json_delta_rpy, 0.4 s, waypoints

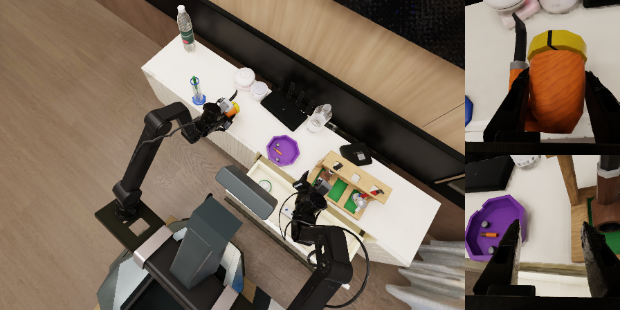R 478 -144 264, 90 24 -35, 11 -92 -37, 49. L 511 293 237, 87 3 -49, -7 -98 -19, 50. Camera 120 -45 1140, 25 21 -94, 64 -77 0

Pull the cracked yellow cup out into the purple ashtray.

{"right": {"position": {"x": -33.9, "y": 48.3, "z": 20.0}, "rotation": {"roll": 19.5, "pitch": 7.0, "yaw": 5.8}, "grip": 0.62}, "left": {"position": {"x": -41.7, "y": -102.2, "z": 21.8}, "rotation": {"roll": -1.3, "pitch": -2.9, "yaw": -25.5}, "grip": 0.08}}
